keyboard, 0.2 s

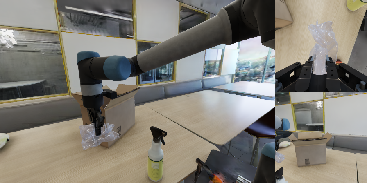R -173 256 405, 0 100 -1, 65 -1 -76, 20. Camera 503, 0 23 97, 100 2 0

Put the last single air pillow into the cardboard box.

> a2 r45 w9 q3 x20
